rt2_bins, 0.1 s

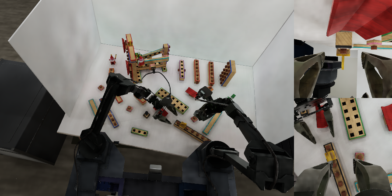R 213 -213 167, 25 36 -90, 63 -77 -13, 36. L 221 -97 51, -44 -75 -50, 87 -50 -3, 62. Camera -197 31 996, 50 3 -87, 7 -100 1

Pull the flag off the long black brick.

0 126 131 125 128 125 135 122 127 128 128 128 128 128 22
